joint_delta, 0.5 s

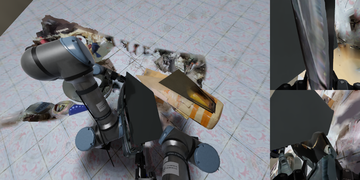R joints 67 -130 -129 -79 62 240, -56 7 187, 93 13 -34, -28 -36 -89, 52. L joints -63 -129 -112 -83 44 247, 475 178 221, -17 -89 -42, 17 39 -90, 43. Camera 84 5 1017, 37 11 -92, 12 -99 -7

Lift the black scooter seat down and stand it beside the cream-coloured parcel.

R495479566458527506459 L476492475522509503457
